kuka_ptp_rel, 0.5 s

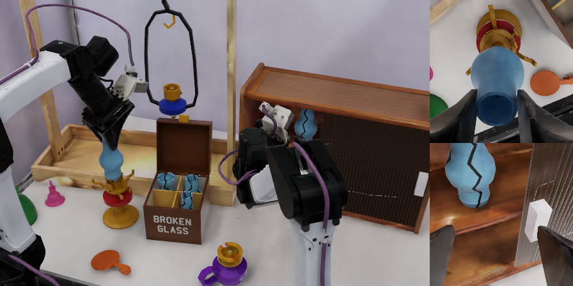R joints 34 104 53 58 59 -6, 453 -176 212, 91 -42 4, -42 -91 0, 75. L joints -11 86 92 -71 7 16, 304 235 244, 38 -20 -90, -47 -88 -1, 33. Camera -545 -301 884, 79 26 -55, 31 -95 0

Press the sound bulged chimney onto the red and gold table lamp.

R: PTP_REL {A1 0.08, A2 0.07, A3 0.28, A4 0.01, A5 0.04, A6 -0.06}
R: GRIP(74.0)
L: PTP_REL {A1 0.02, A2 -0.32, A3 -0.07, A4 -0.12, A5 0.15, A6 0.14}
L: GRIP(10.7)
